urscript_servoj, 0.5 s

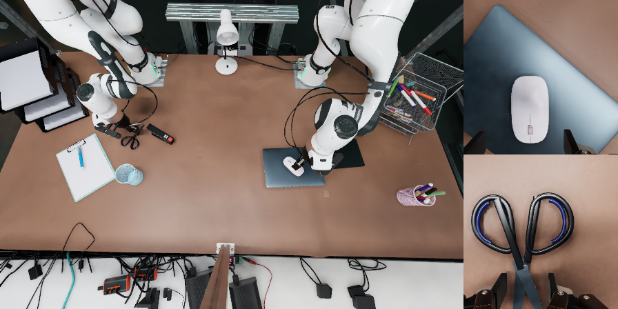R joints 7 10 -6 -156 4 165 18, 396 -524 19, 0 0 -100, -37 -93 0, 47. L joints -18 22 2 -113 -2 135 -58, 586 349 126, 0 0 -100, 68 -73 0, 81. Camera 832 30 931, -32 0 -95, -1 100 0
servoj([0.1199, 0.1701, -0.1087, -2.7164, 0.0779, 2.8807, 0.3181]) # right
rq_move(119) # right
servoj([-0.3056, 0.3801, 0.0308, -1.9713, -0.0350, 2.3605, -1.0203]) # left
rq_move(22) # left

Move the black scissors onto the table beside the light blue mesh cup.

servoj([0.1109, 0.2310, -0.1003, -2.6736, 0.0914, 2.8934, 0.2825]) # right
rq_move(120) # right
rq_move(21) # left
